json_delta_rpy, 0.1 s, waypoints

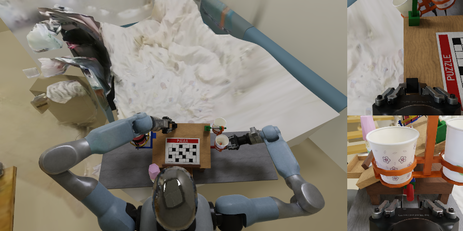R 399 -283 204, 4 87 -50, 100 -7 -3, 29. L 487 -23 323, 37 -53 -76, -88 7 -47, 24. Camera -92 0 1296, 56 -2 -83, -5 -100 -2

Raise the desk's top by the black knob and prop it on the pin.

{"right": {"position": {"x": 1.5, "y": -9.7, "z": 6.2}, "rotation": {"roll": -0.1, "pitch": -0.2, "yaw": -0.2}, "grip": 0.29}, "left": {"position": {"x": -0.2, "y": -0.7, "z": -0.6}, "rotation": {"roll": -0.1, "pitch": 0.7, "yaw": 0.0}, "grip": 0.00}}
